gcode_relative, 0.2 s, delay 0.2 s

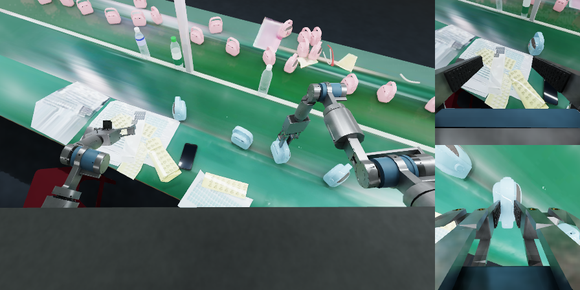R 537 -318 149, 2 -1 -100, 17 -99 1, 23. L 563 409 263, 72 2 -69, 3 -100 -1, 93. Base. Camera 55 0 1015, 48 0 -88, 0 -100 0

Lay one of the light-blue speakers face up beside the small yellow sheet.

T1 G91 G1 X-11.1 Y25.4 Z2.5 A-1.6 B-1.1 C17.8 S0.0
